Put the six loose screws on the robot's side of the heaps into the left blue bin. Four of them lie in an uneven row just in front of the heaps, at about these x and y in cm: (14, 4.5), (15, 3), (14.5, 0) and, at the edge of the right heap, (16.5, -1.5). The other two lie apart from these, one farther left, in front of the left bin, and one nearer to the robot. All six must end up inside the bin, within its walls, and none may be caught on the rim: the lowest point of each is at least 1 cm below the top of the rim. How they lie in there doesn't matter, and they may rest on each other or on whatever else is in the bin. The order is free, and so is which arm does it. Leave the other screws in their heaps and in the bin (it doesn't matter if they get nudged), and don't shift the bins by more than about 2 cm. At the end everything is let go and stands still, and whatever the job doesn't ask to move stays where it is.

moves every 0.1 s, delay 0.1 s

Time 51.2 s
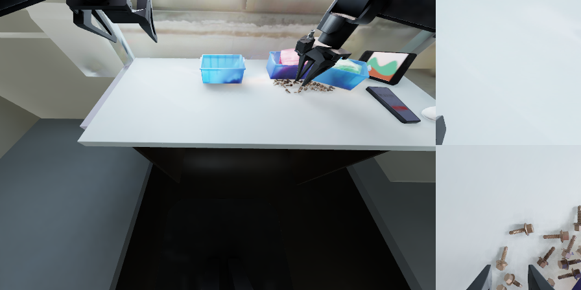C560 R565560341485599493457500590025e613501292 L448533345499588547600501501099e389498282

R506504498
R506504498
R507504498
R507504498
R505503499
R502501499
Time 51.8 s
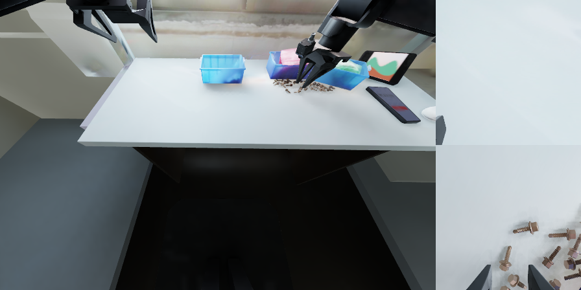C560 R566561341485599493458500591025e614503292 L448533345499588547600501501099e389498282

hold
hold
R502505500
R502510499
R501509499
R501506499
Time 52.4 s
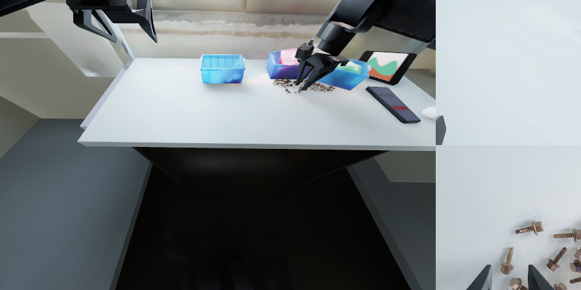C560 R567564340485599492458500591025e615505292 L448533345499588547600501501099e389498282

R500504501
R500507500
R500506499
R500504500
R500505500
